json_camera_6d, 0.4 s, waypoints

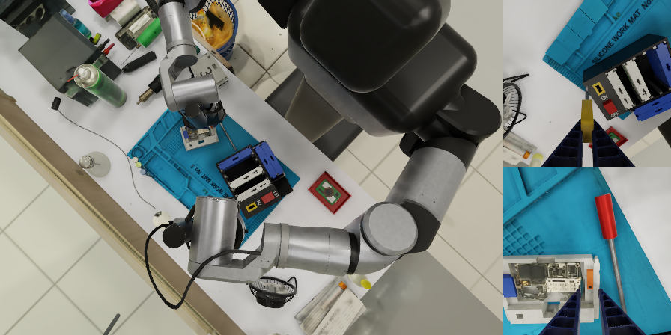R -130 -133 1024, 0 7 100, 96 -29 2, 20. L -47 131 779, 0 8 100, 1 -100 8, 11. Camera 1051, 0 -8 -100
{"right": {"position": [-0.130, -0.133, 1.024], "rotation": [-0.293, -0.954, 0.072, 0.956, -0.292, 0.022], "gripper": 0.020}, "left": {"position": [-0.047, 0.131, 0.779], "rotation": [-1.000, -0.007, 0.001, 0.007, -0.997, 0.075], "gripper": 0.011}}

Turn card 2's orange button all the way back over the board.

{"right": {"position": [-0.130, -0.133, 1.030], "rotation": [-0.291, -0.954, 0.071, 0.957, -0.290, 0.021], "gripper": 0.019}, "left": {"position": [-0.047, 0.132, 0.780], "rotation": [-1.000, -0.008, 0.001, 0.008, -0.997, 0.076], "gripper": 0.000}}
